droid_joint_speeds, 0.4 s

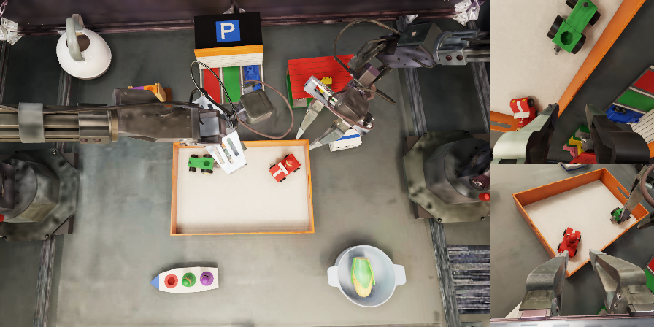R joints -45 5 45 67 63 -153, 78 -142 97, -56 60 -57, 57 78 26, 30. L joints 6 16 12 13 46 -26, 88 13 83, 18 -29 -94, 90 44 3, 33. Camera -108 -17 725, 22 1 -98, -4 -100 -2

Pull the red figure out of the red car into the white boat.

[-0.19, -0.05, 0.04, -0.06, 0.05, -0.06, 0.52, -0.10, 0.10, -0.12, 0.10, -0.01, -0.23, 0.47]
